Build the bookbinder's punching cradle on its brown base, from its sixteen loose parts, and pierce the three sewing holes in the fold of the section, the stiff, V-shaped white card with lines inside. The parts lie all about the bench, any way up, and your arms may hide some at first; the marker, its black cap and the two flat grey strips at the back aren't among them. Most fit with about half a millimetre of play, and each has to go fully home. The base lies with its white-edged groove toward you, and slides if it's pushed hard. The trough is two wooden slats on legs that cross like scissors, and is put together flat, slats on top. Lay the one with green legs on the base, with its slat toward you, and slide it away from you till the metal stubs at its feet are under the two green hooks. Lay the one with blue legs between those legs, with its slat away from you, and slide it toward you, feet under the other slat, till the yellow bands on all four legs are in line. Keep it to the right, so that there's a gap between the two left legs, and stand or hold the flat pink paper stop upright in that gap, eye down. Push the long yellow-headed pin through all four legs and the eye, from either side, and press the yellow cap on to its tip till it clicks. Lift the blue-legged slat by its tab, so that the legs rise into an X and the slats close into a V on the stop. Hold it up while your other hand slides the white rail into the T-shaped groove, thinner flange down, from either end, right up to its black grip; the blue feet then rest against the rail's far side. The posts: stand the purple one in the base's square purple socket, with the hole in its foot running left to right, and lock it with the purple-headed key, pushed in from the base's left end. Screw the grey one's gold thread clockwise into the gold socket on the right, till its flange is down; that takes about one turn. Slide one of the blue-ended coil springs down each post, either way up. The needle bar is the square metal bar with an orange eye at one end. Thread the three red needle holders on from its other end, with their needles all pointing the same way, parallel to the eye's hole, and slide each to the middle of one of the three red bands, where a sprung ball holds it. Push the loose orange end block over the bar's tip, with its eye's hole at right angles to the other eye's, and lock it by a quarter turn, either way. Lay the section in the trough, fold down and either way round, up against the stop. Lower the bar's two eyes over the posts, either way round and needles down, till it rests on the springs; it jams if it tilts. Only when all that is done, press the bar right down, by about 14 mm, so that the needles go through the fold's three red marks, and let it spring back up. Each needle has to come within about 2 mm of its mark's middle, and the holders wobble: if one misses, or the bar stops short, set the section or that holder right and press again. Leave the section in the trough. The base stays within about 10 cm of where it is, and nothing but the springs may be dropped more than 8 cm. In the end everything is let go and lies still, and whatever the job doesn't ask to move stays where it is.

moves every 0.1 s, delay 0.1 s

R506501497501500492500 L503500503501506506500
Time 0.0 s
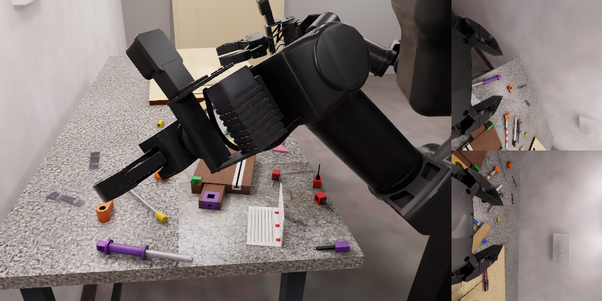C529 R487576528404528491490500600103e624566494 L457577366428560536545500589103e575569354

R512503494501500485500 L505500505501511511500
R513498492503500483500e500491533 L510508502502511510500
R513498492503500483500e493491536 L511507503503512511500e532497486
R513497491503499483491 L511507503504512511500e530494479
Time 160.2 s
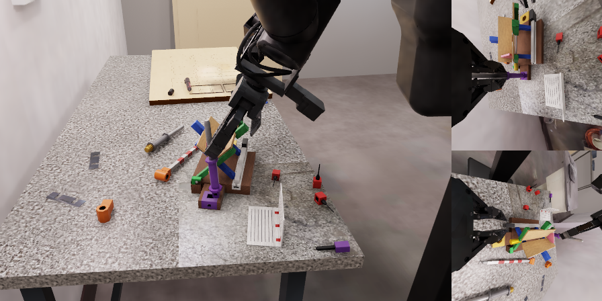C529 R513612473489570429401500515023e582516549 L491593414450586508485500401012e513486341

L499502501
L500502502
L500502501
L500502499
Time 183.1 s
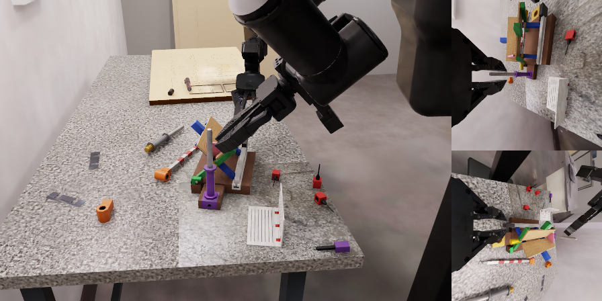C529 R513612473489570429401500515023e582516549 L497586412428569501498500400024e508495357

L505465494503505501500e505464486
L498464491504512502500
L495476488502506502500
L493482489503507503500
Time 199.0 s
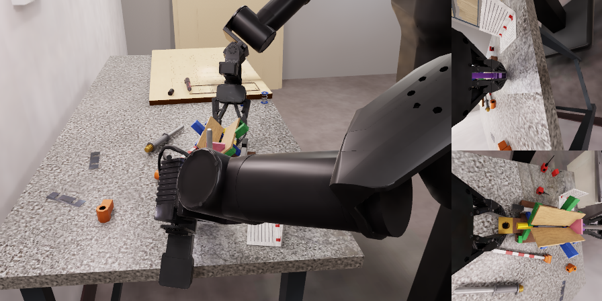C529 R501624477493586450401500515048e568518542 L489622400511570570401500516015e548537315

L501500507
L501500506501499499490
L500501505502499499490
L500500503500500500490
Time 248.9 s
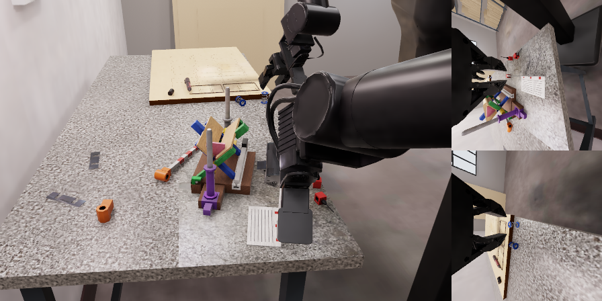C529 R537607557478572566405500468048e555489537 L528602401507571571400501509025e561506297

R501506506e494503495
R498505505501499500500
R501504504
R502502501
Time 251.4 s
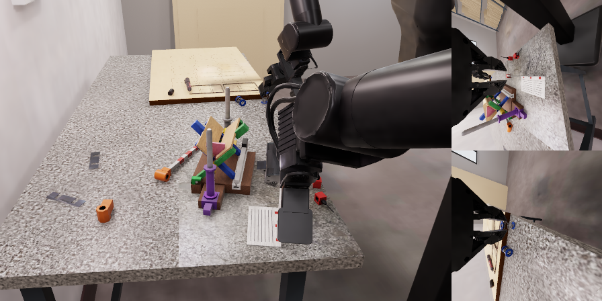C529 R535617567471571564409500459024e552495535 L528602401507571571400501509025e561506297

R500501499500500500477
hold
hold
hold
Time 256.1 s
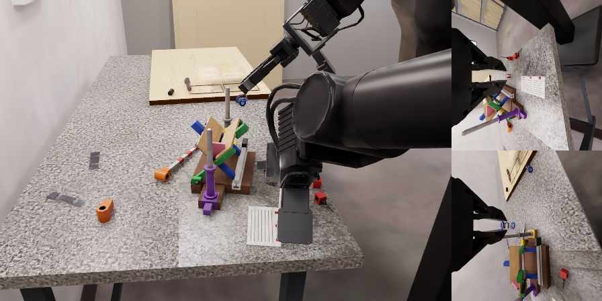C529 R510583483431571514479499402025e534469492 L528602401507571571400501509025e561506297

R487489470501491501490
R491493483501495501490
R489491477500494502490
R490492472500492500490e507488509
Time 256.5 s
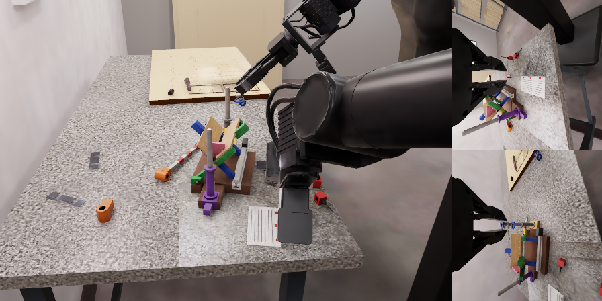C529 R507580473430571507490500400025e535465492 L528602401507571571400501509025e561506297

R487488464499490501490e509486513
R489490479500495502490
R490492478500494501490
R490493471500492500490e506494512
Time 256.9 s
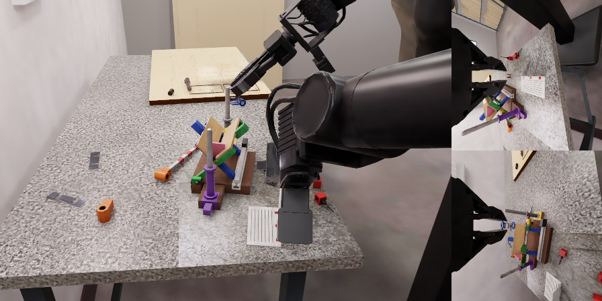C529 R504578462429571499501500400025e538461495 L528602401507571571400501509025e561506297

R486488464499491501490e507495516
R490492477499494501490
R490492477499494501490
R490492471500491501490e503501511
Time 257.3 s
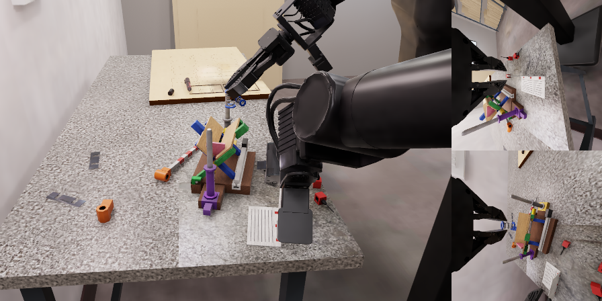C529 R501575451430571491512500401025e540459498 L528602401507571571400501509025e561506297

R487488464500490501490e503503514
R491493478499495500490
R491493475499494501490
R491495470500491500490e498506506
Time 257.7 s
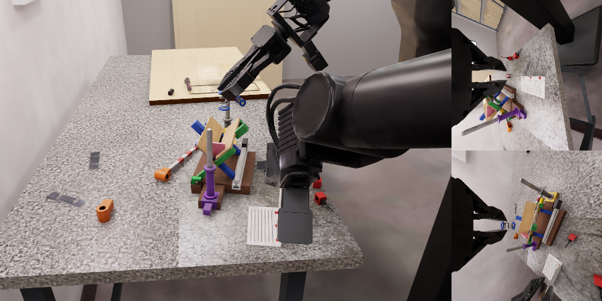C529 R497572440431571483524500403025e541459501 L528602401507571571400501509025e561506297

R489492464499489501490e498508508
R491494478499494500490
R493496477499493500490
R492496474500491500490e497508503
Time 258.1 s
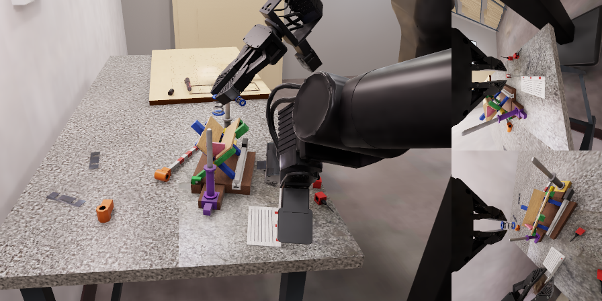C529 R494570429434571475536500407025e540461502 L528602401507571571400501509025e561506297

R491495475500491501490e496510505
R492495479499494500490
R495497485500496500490
R496499487500494500490e497510505
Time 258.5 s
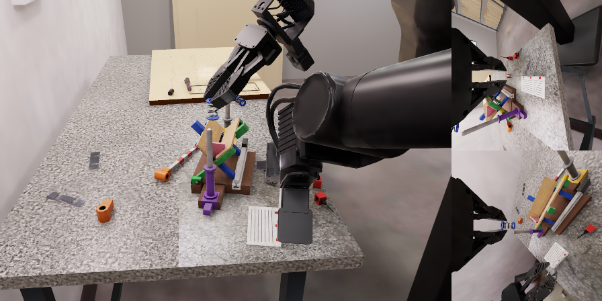C529 R492569420437570468546500411025e539463503 L528602401507571571400501509025e561506297

R497501489500493500490e497513509
R496501491499496500490
R497501491499496500490
R498502492500495500490
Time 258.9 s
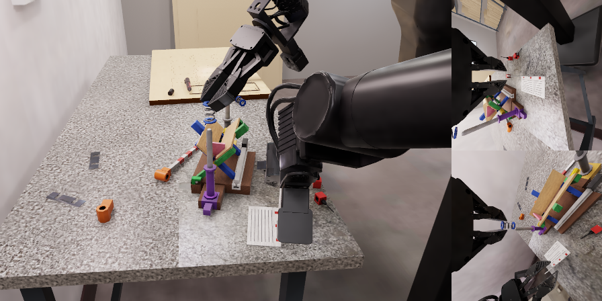C529 R491569416440570462553500415025e538466504 L528602401507571571400501509025e561506297

R498502493500495500490e498510506
R497501493500495500490e497512507
R497501495
R498500497
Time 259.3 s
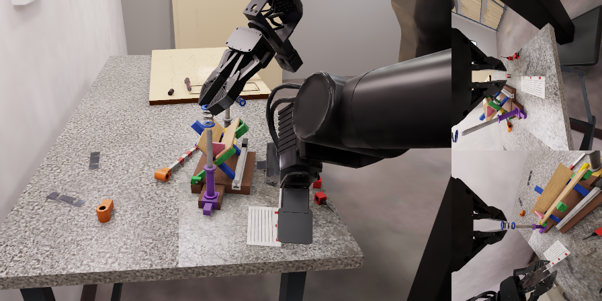C529 R490569413442570458559500419025e538468505 L528602401507571571400501509025e561506297

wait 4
R501501499
R502503499
R502503499
R502504499e498511506
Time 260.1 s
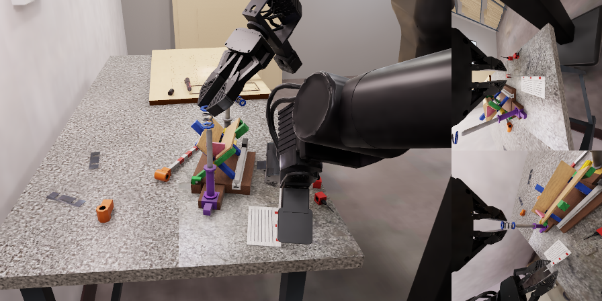C529 R490570413443570458559500419025e537469505 L528602401507571571400501509025e561506297

R502505500e498513507
R501505500
R500505501
R499506501
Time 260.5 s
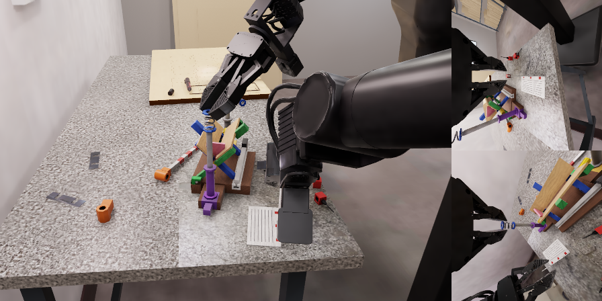C529 R491572412443570458559500420025e537473507 L528602401507571571400501509025e561506297

R499509501e497514505
R500511501e497517505
R500512501
R500513501
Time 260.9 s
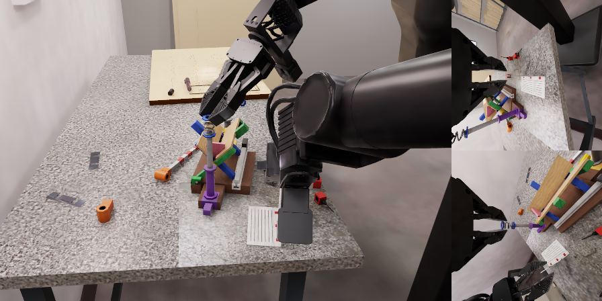C529 R491575412443570458559500420025e536477508 L528602401507571571400501509025e561506297

R500516501
R501519501
R500522501e497525503
R500522501e498527505
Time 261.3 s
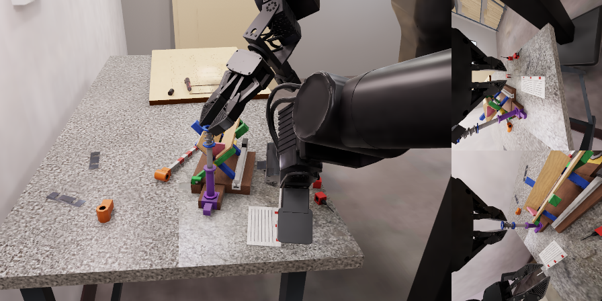C529 R490581412442570458560500420025e534482507 L528602401507571571400501509025e561506297

R501517501
R501513501
R500512501
R501512501
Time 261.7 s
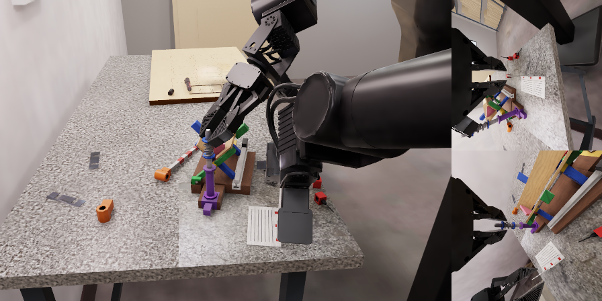C529 R490587413442570458559500419025e534489508 L528602401507571571400501509025e561506297

R501510501e501515504
R501509500e501516505
R500509501
R499508500
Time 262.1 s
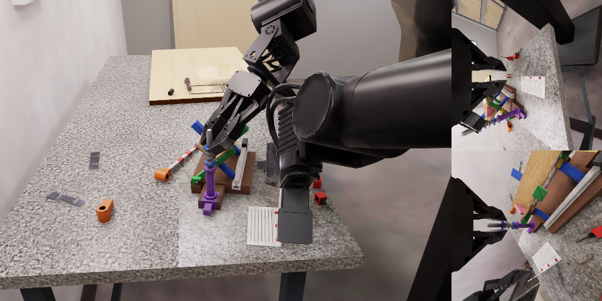C529 R491591413443570458559500420025e534494509 L528602401507571571400501509025e561506297

R500506501
R501504500
Re501505502
hold
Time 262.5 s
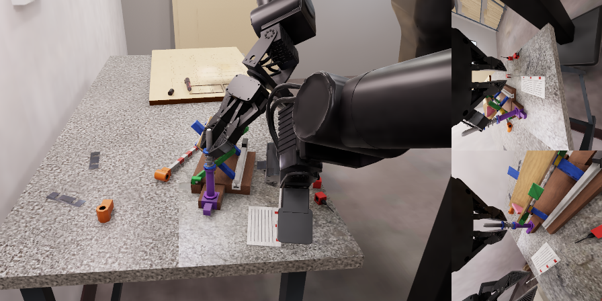C529 R490593413443570458559500419025e534495509 L528602401507571571400501509025e561506297

hold
hold
hold
R500500501500500500514
R500500501500500500514
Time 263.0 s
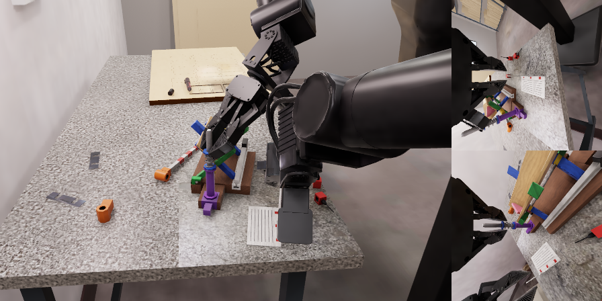C529 R490593413443570458559500419025e534496509 L528602401507571571400501509025e561506297

R500500500500500500512
R500500500500500500505
hold
hold
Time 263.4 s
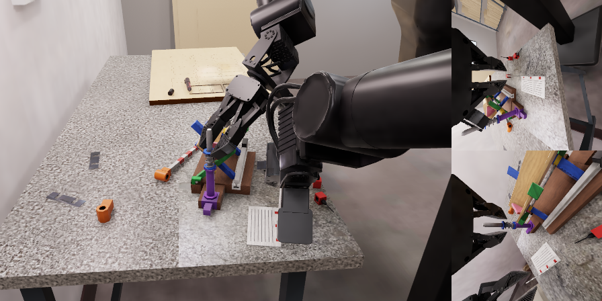C529 R490593413443570458559500419036e534496510 L528602401507571571400501509025e561506297

hold
R505494504
R510487507
R511483510
R511483510
R511479515
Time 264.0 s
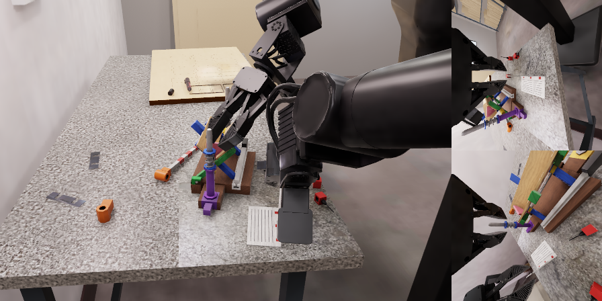C529 R495589415443570458559500419036e536493513 L528602401507571571400501509025e561506297

R511474520
R510471523
R510476527502499500500e521483528
R509481531504498500500e524484529
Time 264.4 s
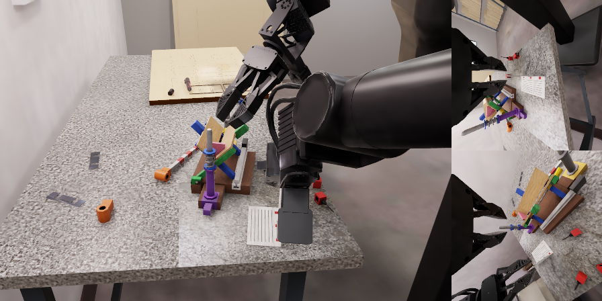C529 R500579423443571458560500420036e542486522 L528602401507571571400501509025e561506297

R507482531503498500500
R508485532507496498500
R508490536511494497500
R503489529510494499500
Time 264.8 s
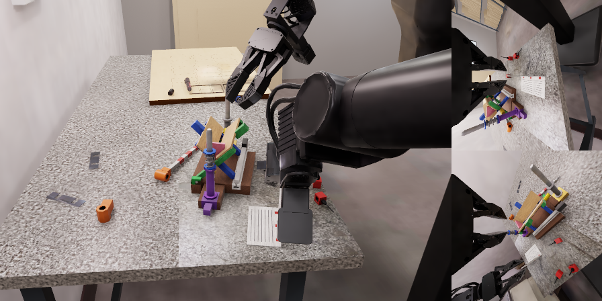C529 R505575436448576461564505424036e551479531 L528602401507571571400501509025e561506297

R503492531510494499500
R505494534512492498500
R502495525509495499500
R500495525510495499506
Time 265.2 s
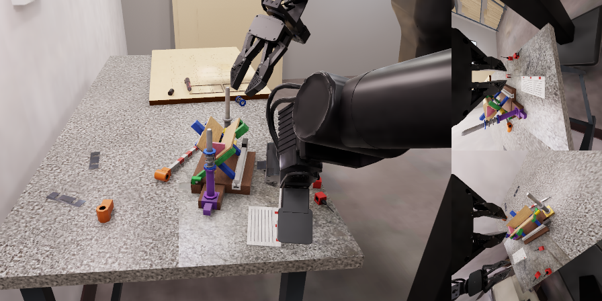C529 R507573449455583468572513432036e557470534 L528602401507571571400501509025e561506297

R505499533513492496506
R501497524510495498500e505494501
R500499524510495499500e503496500
R505502529512492497500
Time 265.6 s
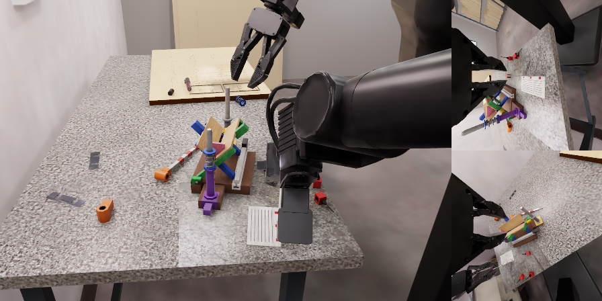C529 R509572459461589478579520442041e559465533 L528602401507571571400501509025e561506297

R501500522509495498500
R500501522509495498500
R504504531513492497500
R502502522509495499500
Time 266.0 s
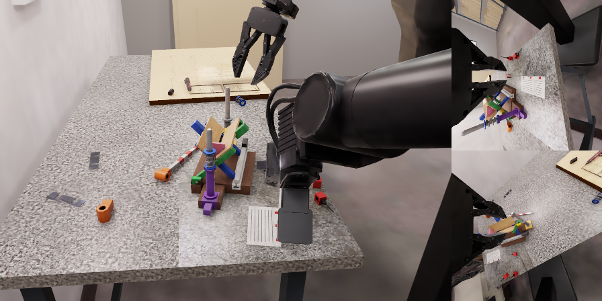C529 R511574470467594488585524453042e560462532 L528602401507571571400501509025e561506297

R502503521509495498505
R505506530513492496505
R502503521509494498500e496500497
R502504521509494498500e495502497
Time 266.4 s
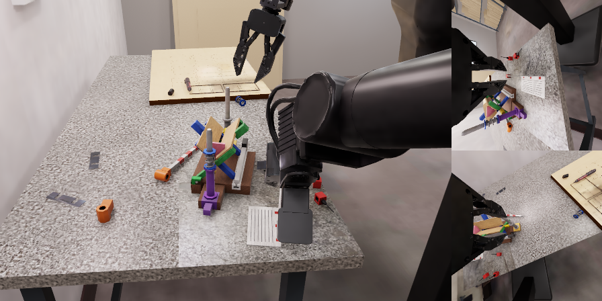C529 R513576480471596499590527466045e559460529 L528602401507571571400501509025e561506297

R505509529513492496500
R505507520509495497500
R505508520509495497500
R505510529513492496500
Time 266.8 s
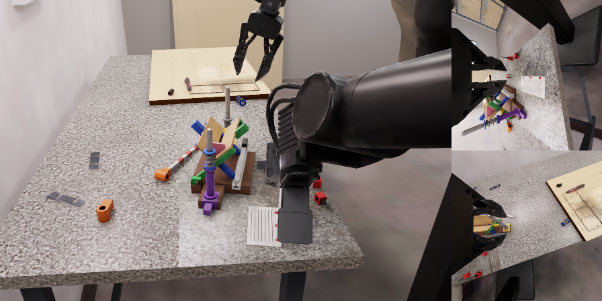C529 R513578489473596511593528477046e557460527 L528602401507571571400501509025e561506297

R506509521509494497500
R506510521509494497505
R506512530513492496505
R507510522510495496500
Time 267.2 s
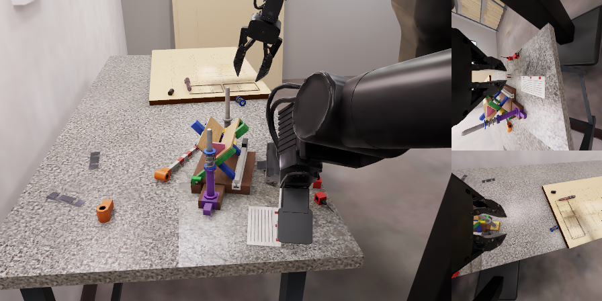C529 R514581500475594523596527491048e554460524 L528602401507571571400501509025e561506297

R507511521509495496500e490508495
R505513529512492496500e487510492
R507512522509494496500
R507513522510494496500
